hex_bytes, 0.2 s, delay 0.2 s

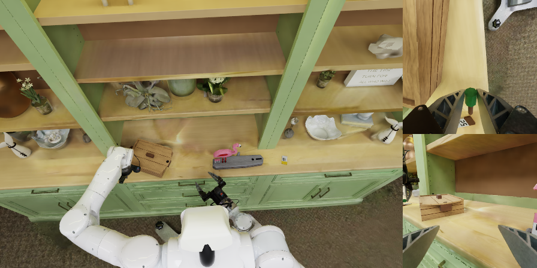R -17 1205 486, -63 0 78, 78 0 63, 87. L -446 1209 524, -22 97 13, -10 11 -99, 16. Camera 1265, -2 84 54, 100 2 0

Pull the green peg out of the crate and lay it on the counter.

8008008008008008000007D37FE84D7C67C081FFFF
